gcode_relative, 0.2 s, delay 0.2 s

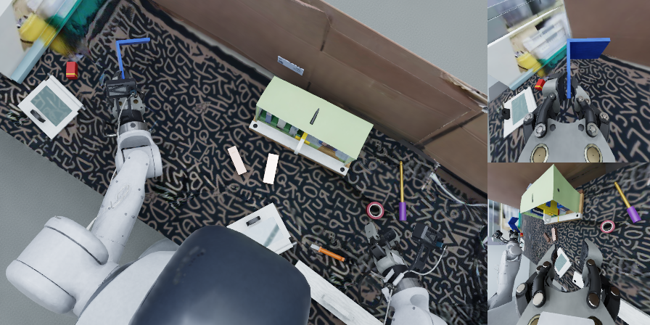R 367 -225 204, 59 55 -59, 13 -78 -61, 43. L 375 500 126, 68 72 -16, 68 -69 -24, 6. Camera 185 14 1272, 14 9 -99, 53 -85 0

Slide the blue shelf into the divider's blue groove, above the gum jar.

T1 G91 G1 X-5.7 Y17.4 Z-2.2 A4.5 B0.9 C-1.6 S31.5
T2 G91 G1 X-1.3 Y-21.4 Z3.7 A3.0 B0.6 C-4.3 S0.0
